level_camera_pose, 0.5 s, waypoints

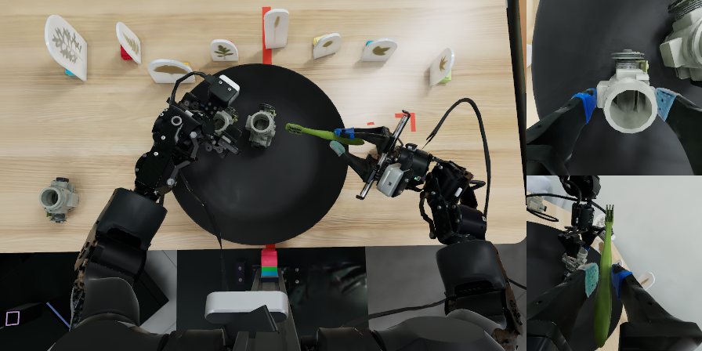R 115 649 138, -93 -4 37, 33 -55 77, 13. L -100 795 201, 20 93 29, 79 2 -61, 61. Camera 850, -1 99 12, 100 1 0
R529662285407496537533445577013 L475699300520593529579502439061

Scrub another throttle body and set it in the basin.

R529662285407498537532444576000 L475699299520594528579501439073
